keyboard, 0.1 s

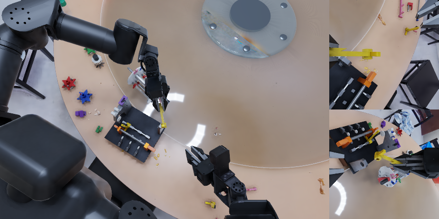R 93 716 71, -49 61 63, 86 19 48, 17. L -14 743 248, 16 82 -55, -98 9 -16, 13. Camera 1010, 0 95 30, 100 0 0

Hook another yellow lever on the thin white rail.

R> d8 f8 s10 k1 q1 j2 L> a6 f7 w1 e3 x13
